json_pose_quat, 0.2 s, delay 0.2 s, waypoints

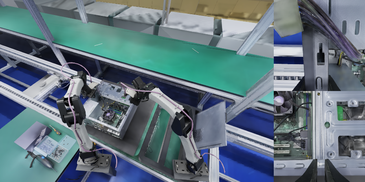R 365 97 192, 17 49 -86, 94 -33 0, 9. L 422 421 151, 22 -8 -97, -32 -95 0, 22. Camera -117 29 890, 64 4 -77, 7 -100 1
{"right": {"position": [0.365, 0.097, 0.192], "rotation": [0.157, -0.786, -0.557, -0.218], "gripper": 0.009}, "left": {"position": [0.422, 0.421, 0.151], "rotation": [0.021, 0.980, -0.162, 0.113], "gripper": 0.022}}

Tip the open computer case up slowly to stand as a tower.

{"right": {"rotation": [0.158, -0.783, -0.562, -0.213]}, "left": {"position": [0.425, 0.424, 0.153], "rotation": [0.020, 0.979, -0.163, 0.122], "gripper": 0.000}}
